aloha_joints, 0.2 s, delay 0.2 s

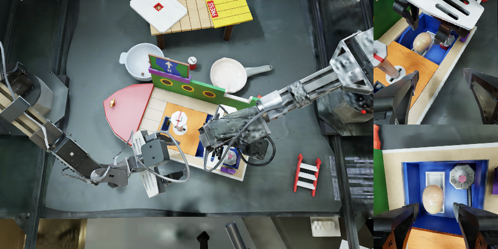R joints 20 26 -3 -8 80 -138, -117 -76 74, 21 -18 -96, -92 29 -26, 51. L joints -41 15 27 81 47 -119, -178 31 115, 26 -81 -53, -95 -31 0, 62. Camera -313 20 825, 30 -1 -95, 0 -100 1
[-0.720, 0.260, 0.465, 1.408, 0.826, -2.082, 0.99, 0.346, 0.450, -0.053, -0.138, 1.404, -2.415, 0.80]

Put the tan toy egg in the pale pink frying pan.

[-0.720, 0.260, 0.465, 1.408, 0.826, -2.082, 1.00, 0.334, 0.450, -0.035, -0.145, 1.385, -2.418, 0.81]
